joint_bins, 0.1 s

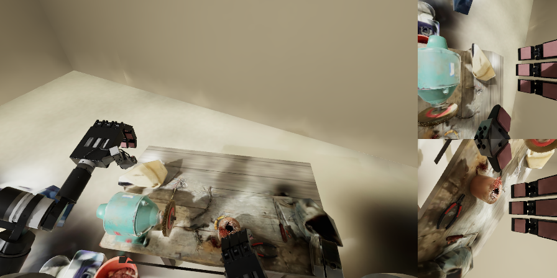R joints 96 -93 -145 -35 30 -76 -46, 333 -94 189, 50 77 -40, 87 -41 29, 51, tips -26 91 162, -28 142 169, -35 165 146, -31 184 120. L joints 64 66 108 108 5 -33 147, 603 298 439, 43 -84 -33, -82 -51 25, 65, tips -26 -97 159, -18 -165 176, -26 -185 150, -24 -204 122. Torso joints 294. Base. Camera 109 1 1013, 71 0 -71, 0 -100 0

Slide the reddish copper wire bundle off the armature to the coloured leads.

128 128 128 128 128 128 128 109 128 128 128 128 128 128 128 128 128 128 128 128 128 128 128 128 128 128 128 134 128 128 128 128 128 128 128 128 128 128 128 128 128 132 128 128
